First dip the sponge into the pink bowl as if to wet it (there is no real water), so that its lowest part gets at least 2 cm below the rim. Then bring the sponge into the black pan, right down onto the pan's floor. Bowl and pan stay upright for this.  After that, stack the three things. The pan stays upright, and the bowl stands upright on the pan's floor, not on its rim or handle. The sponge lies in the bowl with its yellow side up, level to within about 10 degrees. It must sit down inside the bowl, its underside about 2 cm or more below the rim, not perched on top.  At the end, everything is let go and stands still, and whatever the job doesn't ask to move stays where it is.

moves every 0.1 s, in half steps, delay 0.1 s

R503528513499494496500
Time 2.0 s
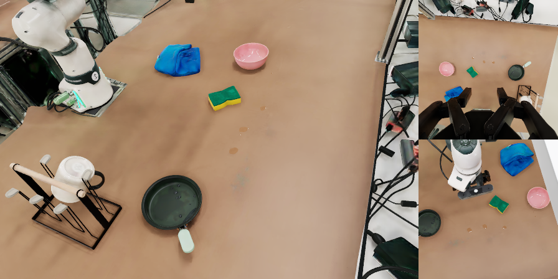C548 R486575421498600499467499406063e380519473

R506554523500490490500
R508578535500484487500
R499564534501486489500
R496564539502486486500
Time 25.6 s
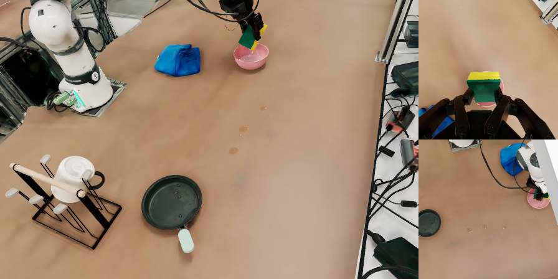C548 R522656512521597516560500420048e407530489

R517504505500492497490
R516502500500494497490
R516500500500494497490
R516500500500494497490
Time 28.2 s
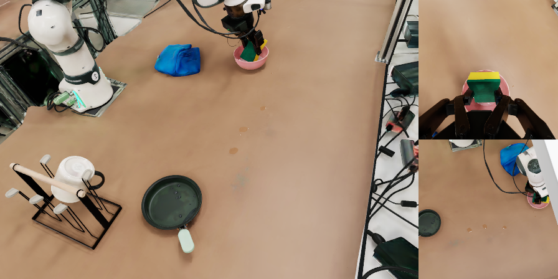C548 R523671513522596516562499422048e415536490

R501382494517490489490
R479396468520488489490
R458420441518486491490
R446444430513488494490
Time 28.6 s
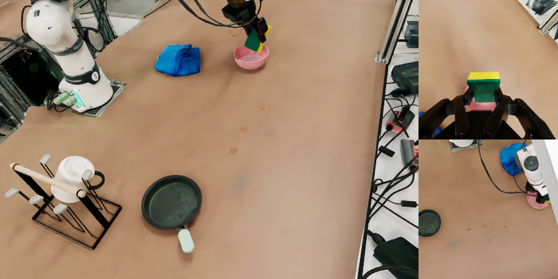C548 R526656509530592524564499423048e409531486

R440466425511488494490
R438478429509490495490
R438486429510490497490
R450488450507490499490
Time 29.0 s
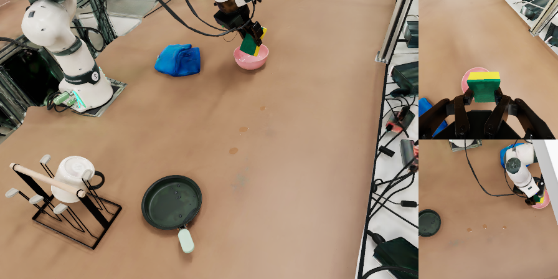C548 R520654496532590528566500425048e402527481

R453486448509492498490
R455482447509492495490
R451482436509490495490
R458482451507492497490
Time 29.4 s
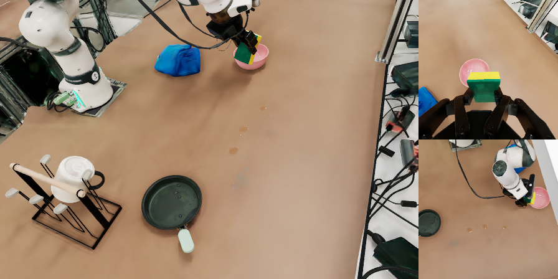C548 R515654487533589530568500426048e399525478

R457482447509492495490
R456480443511492494490
R453482432511492494490
R462482446510492497490
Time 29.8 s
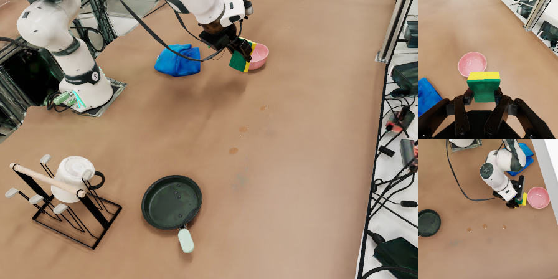C548 R510654476534588533569500428048e396524476

R462480446511492494490
R463480445511492494490
R459480436512492493490
R466480451511494494490
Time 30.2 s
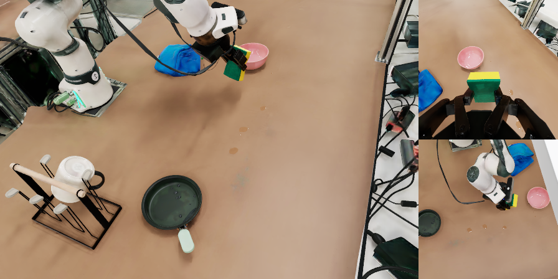C548 R505654465535587536570501429048e394523473

R465480446511494494490
R463480445509492492490
R461480436511492491490
R468480451511494491490
